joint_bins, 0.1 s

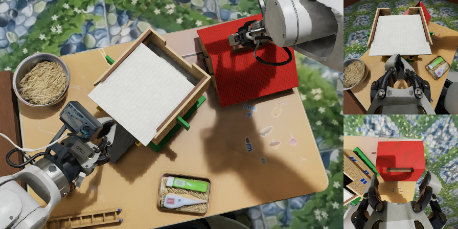R joints 9 -44 -28 -94 19 37 47, 509 -218 149, 34 5 -94, 13 -99 0, 112. L joints 74 -29 -27 -119 45 6 -5, 363 94 140, 59 -69 -43, -76 -65 0, 0. Camera 164 8 949, 25 -4 -97, -14 -99 0

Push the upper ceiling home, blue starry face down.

128 128 128 128 128 128 128 227 127 126 128 129 128 128 127 0
